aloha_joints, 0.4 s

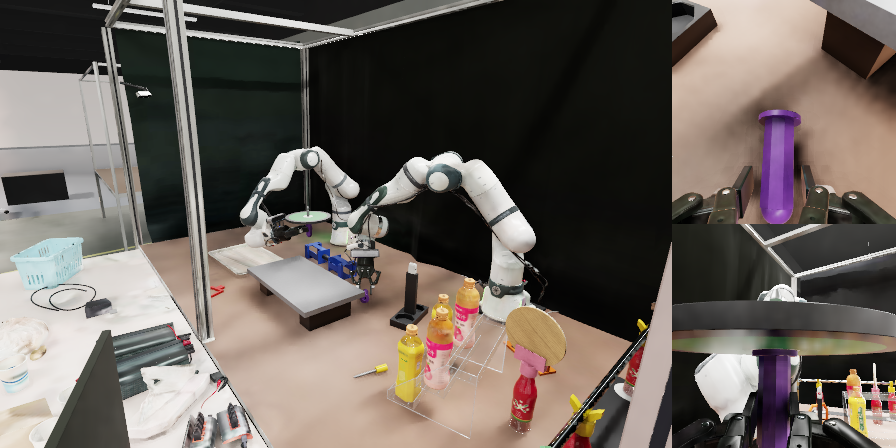R joints -1 42 9 -106 77 68 -148, 443 -185 254, -47 83 29, 87 49 1, 28. L joints -46 37 -21 -111 50 115 -148, 330 96 21, 36 45 -82, 76 -65 -2, 44. Camera 1284 1222 755, -56 -78 -28, -82 58 0
[-0.799, 0.642, -0.375, -1.931, 0.877, 2.008, -2.589, 0.50, -0.019, 0.738, 0.160, -1.857, 1.340, 1.192, -2.588, 0.32]

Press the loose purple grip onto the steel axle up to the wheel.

[-0.806, 0.630, -0.361, -1.966, 0.926, 2.036, -2.611, 0.51, -0.019, 0.738, 0.160, -1.857, 1.340, 1.192, -2.588, 0.00]
